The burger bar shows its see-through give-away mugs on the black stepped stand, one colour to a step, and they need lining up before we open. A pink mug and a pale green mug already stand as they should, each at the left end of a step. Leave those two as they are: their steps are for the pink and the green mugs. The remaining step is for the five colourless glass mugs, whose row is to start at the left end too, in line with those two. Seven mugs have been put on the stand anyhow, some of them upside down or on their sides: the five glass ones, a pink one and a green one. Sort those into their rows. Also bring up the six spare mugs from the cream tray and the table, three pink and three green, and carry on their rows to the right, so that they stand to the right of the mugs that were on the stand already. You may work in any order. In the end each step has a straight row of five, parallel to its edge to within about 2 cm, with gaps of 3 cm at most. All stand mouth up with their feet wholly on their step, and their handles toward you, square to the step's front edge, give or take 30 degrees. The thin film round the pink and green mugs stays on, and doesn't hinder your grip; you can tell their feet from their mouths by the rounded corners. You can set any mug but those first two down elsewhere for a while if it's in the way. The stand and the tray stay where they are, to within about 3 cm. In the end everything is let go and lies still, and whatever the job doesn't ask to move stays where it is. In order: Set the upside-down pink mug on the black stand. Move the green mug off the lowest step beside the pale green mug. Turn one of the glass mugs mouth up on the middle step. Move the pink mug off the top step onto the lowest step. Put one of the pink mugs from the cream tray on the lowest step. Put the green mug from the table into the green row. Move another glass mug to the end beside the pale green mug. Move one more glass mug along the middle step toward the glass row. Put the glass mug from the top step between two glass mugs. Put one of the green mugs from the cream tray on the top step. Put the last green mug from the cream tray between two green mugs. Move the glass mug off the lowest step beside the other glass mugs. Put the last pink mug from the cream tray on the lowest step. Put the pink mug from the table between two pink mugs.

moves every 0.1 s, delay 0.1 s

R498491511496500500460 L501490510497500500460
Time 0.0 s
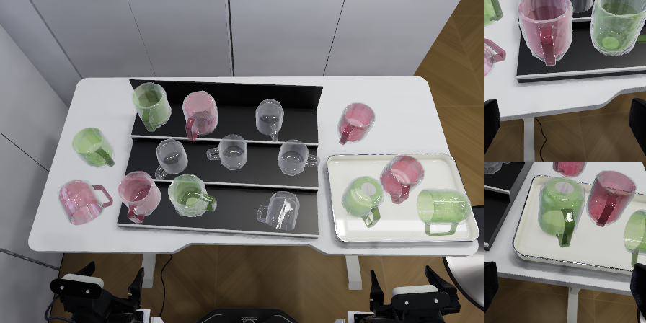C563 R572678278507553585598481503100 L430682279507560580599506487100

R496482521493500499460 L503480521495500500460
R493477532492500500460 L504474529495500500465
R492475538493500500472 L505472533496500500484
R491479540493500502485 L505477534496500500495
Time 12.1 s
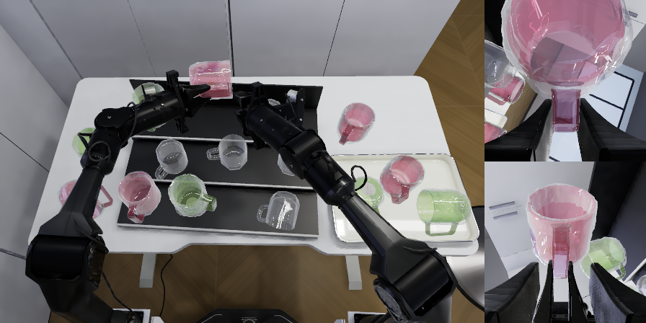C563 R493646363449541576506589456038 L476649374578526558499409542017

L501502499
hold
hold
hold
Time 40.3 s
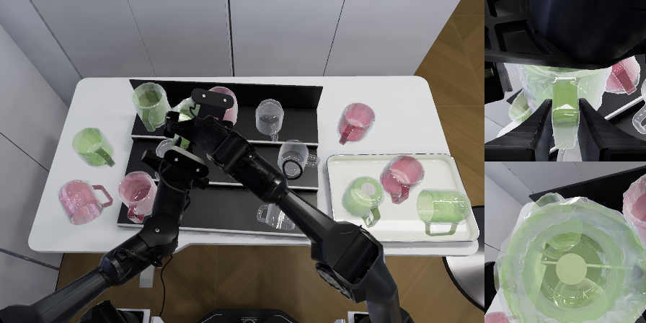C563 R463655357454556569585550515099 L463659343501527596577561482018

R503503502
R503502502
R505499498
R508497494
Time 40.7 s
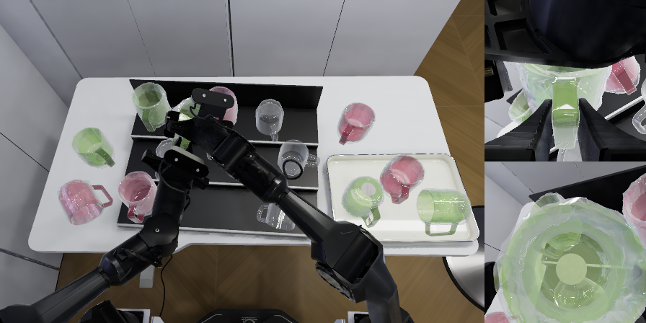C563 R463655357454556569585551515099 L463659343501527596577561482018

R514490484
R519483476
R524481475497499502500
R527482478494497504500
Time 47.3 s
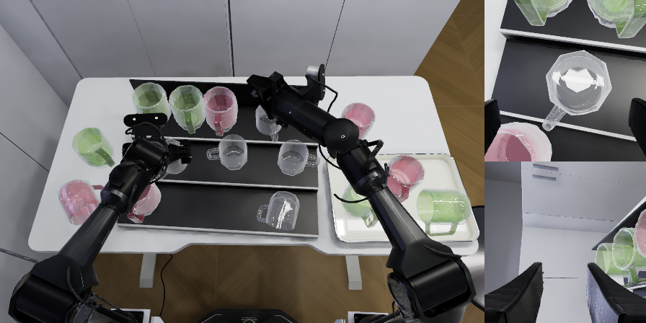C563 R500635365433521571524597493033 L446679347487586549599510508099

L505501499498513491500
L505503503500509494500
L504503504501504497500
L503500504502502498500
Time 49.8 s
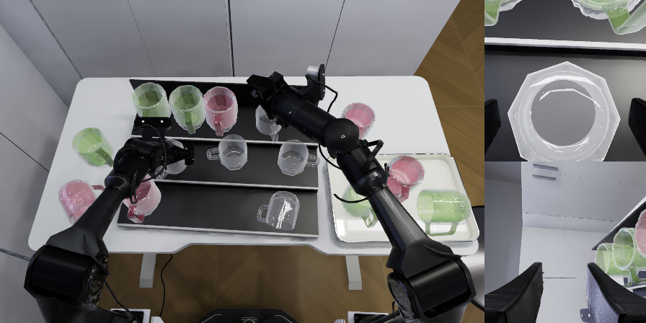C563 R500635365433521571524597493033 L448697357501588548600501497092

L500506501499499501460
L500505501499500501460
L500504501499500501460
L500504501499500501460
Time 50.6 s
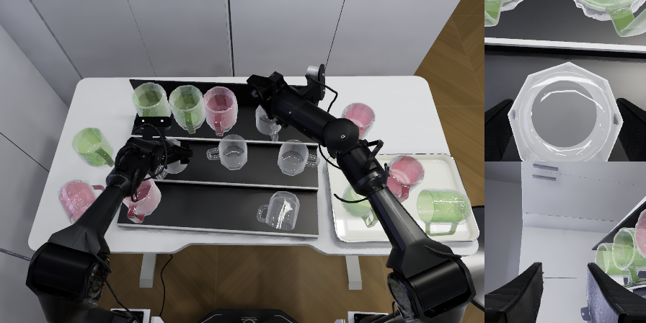C563 R500635365433521571524597493033 L448697358499589547600502498076

L501463499
L502460501503501499490
L502468501503501499490
L501475501504501498490
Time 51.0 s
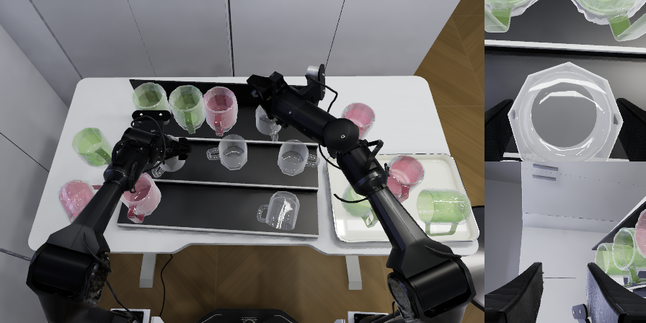C563 R500635365433521571524597493033 L447692357498590544600503498076

L501481501504501498490
L501482501504501498490
L501482502504500499490
L501482502504500499490
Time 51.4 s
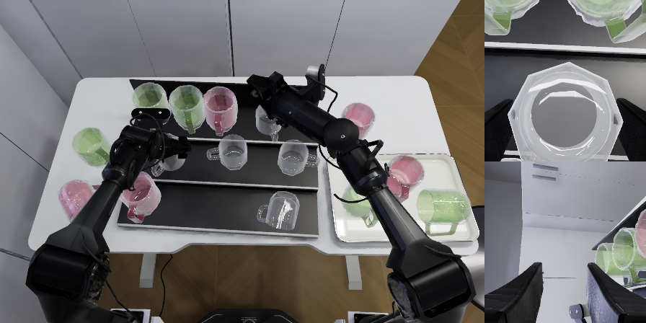C563 R500635365433521571524597493033 L448690357498590544600503497076

L501484502504500499490
L501490501503500499490
L500495501
hold
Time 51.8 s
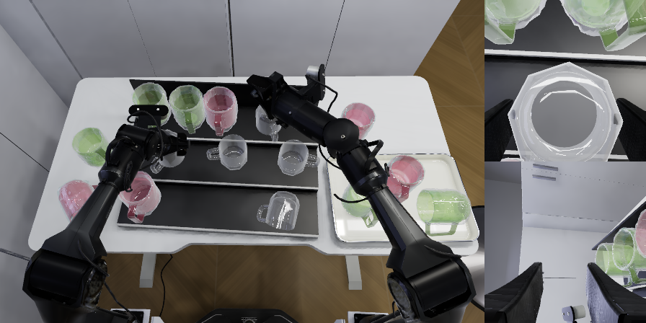C563 R500635365433521571524597493033 L448686358499588547600502497076

hold
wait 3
L501496500499498496490
L503492500499496493490
L506486500498493487490
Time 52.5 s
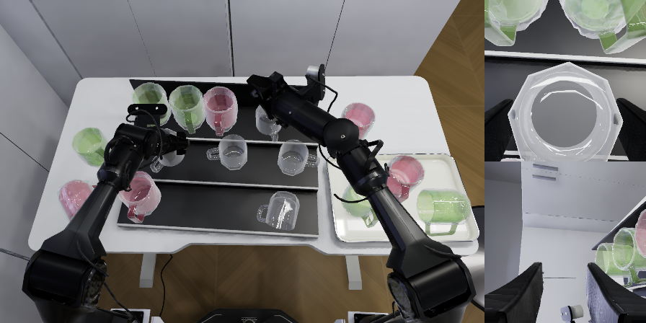C563 R500635365433521571524597493033 L448685358501588547600500499076

L510484499496492482490
L513483499496491479490
L516483500495491477490
L518484501495491476490
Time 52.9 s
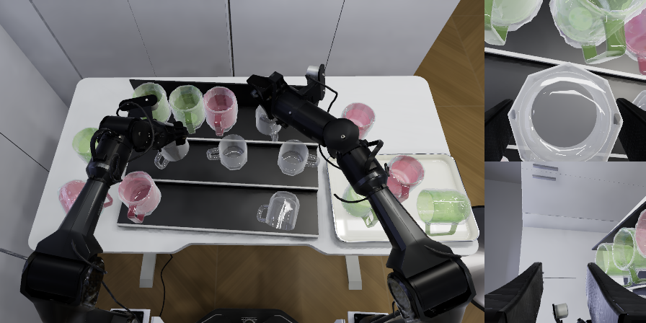C563 R500635365433521571524597493033 L451678359513588545598481508076

L519484502495491476490
L521485503495492475490
L522486504494493475490
L523487506494494475490
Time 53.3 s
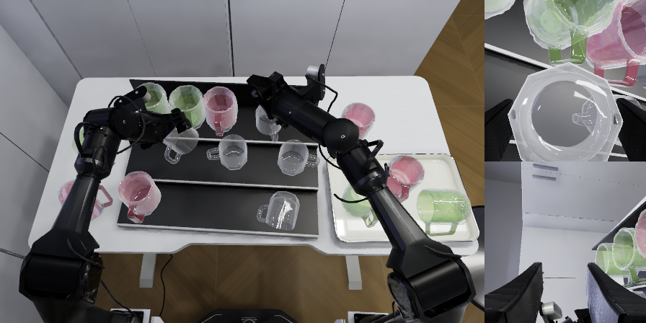C563 R500635365433521571524597493033 L458669360534583544587454520076

L524487508495494475490
L525487509495494474490
L525487510494493474490
L524486513494493474490
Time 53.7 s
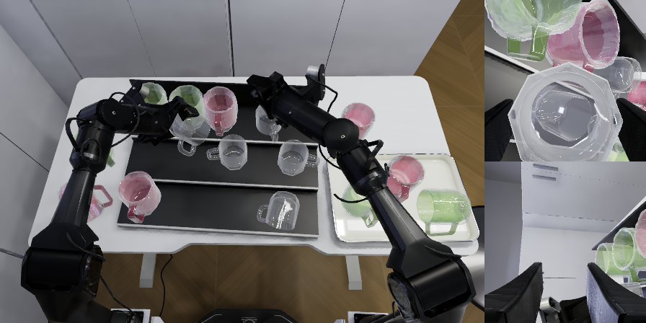C563 R500635365433521571524597493033 L464664362550575544572436527076

L523486514495493474490
L522486516495494474490
L521485517495494474490
L520484519495494473490
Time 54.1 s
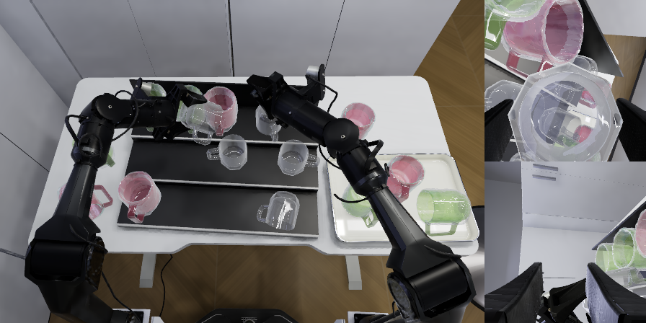C563 R500635365433521571524597493033 L471658367567560544547420538076

L519483520495494473490
L517482521495494473490
L516482522495494473490
L513480524495494473490
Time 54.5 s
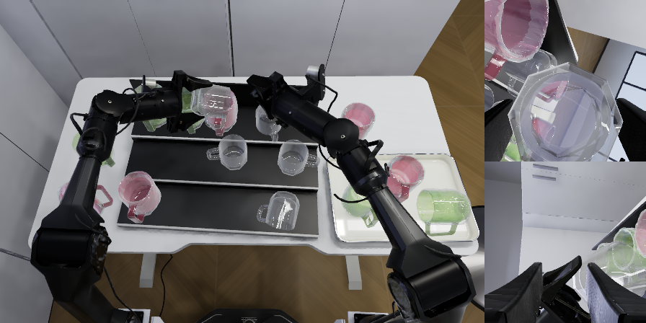C563 R500635365433521571524597493033 L477652374578543546521413545076

L511479525495494473490
L509477527495494473490
L508475528495495473490
L507476526495497476490
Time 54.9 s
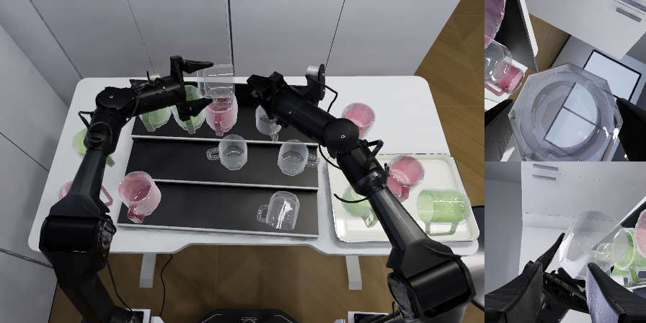C563 R500635365433521571524597493033 L479645383583523551494414550076

L506477522496498478490
L505485513497499485490
L504492505498500491490
L505497501499501495490
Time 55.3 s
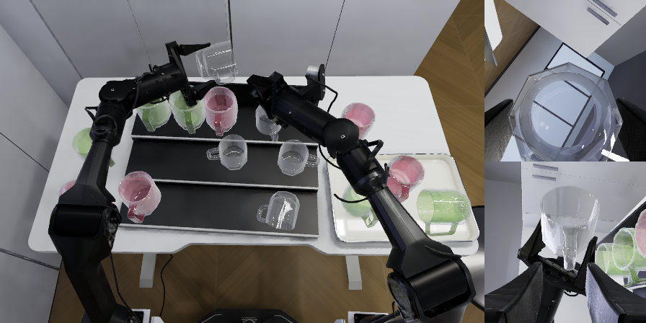C563 R500635365433521571524597493033 L479640389583511554478417552076

L505499499499502497490
L505499499499502497490
L505499499499502497490
L505499498499502498490
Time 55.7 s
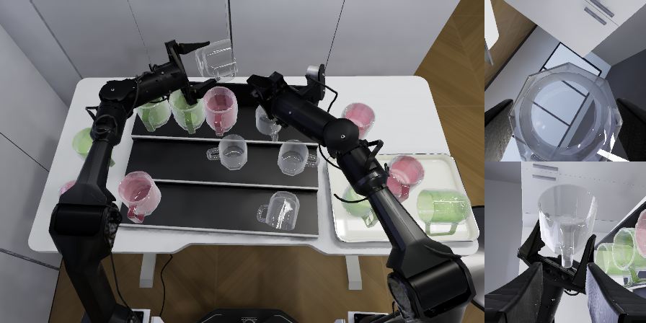C563 R500635365433521571524597493033 L479640390583511554477418552076

L504499498
L502499498
L502500498
L502500499
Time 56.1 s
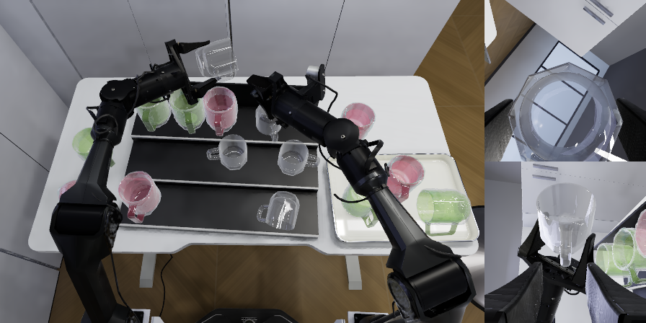C563 R500635365433521571524597493033 L479639390584510554476418553076

hold
hold
hold
hold
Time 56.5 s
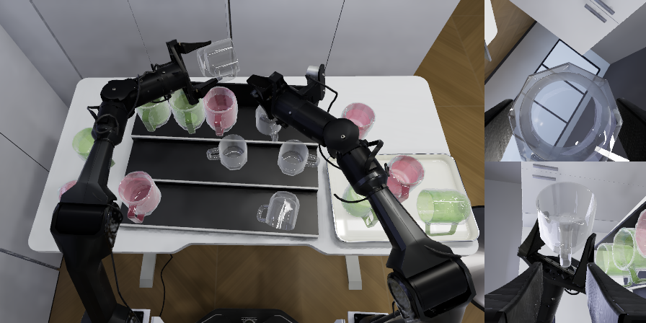C563 R500635365433521571524597493033 L480639389584510553476419553076

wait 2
R493502507
R485504514
R482504517
R483505517500500501500
